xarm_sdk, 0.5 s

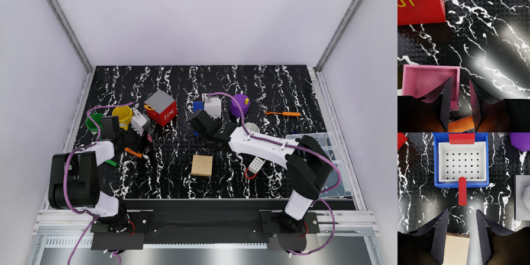R 319 -18 123, 77 5 -64, 6 -100 0, 34. L 320 239 39, 55 -59 -59, -71 -70 3, 22. Camera -176 11 952, 51 1 -86, 0 -100 -1
right.set_servo_cartesian([318.9, -18.2, 123.2, -179.9, -50.1, 3.4])
right.set_gripper_position(336)
left.set_servo_cartesian([320.2, 238.9, 39.4, 176.8, -53.7, -42.9])
left.set_gripper_position(222)

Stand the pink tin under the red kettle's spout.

right.set_gripper_position(338)
left.set_servo_cartesian([323.4, 241.1, 45.2, 179.7, -59.4, -46.8])
left.set_gripper_position(180)
